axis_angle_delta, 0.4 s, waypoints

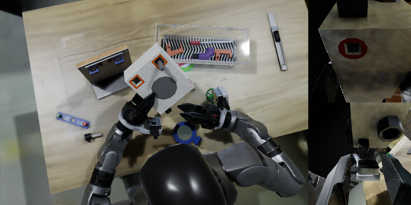R 163 -99 147, 57 77 29, 63 -18 -75, 34. L 243 -48 183, 37 -80 47, 62 -16 -76, 60. Camera 100 19 931, 15 -8 -99, -46 -89 0

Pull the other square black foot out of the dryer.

right position: 1.6 3.3 1.1; rotation: 0.92 0.37 -0.17 1.8; gripper: 3.4
left rotation: -0.63 0.78 -0.02 0.1; gripper: 1.9
